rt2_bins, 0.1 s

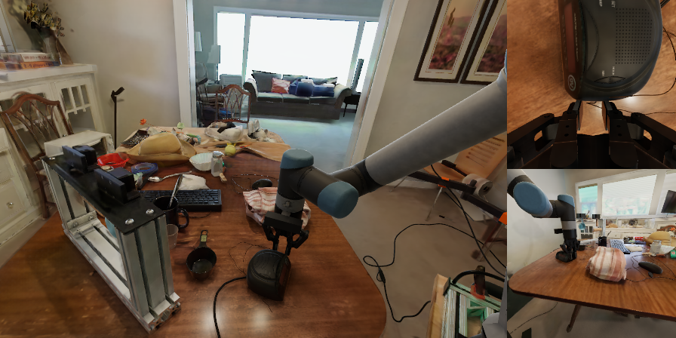R 493 5 44, 0 0 -100, 94 34 0, 24. Camera 248 503 563, 54 -72 -44, -78 -63 8

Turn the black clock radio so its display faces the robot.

0 123 131 128 128 128 118 184
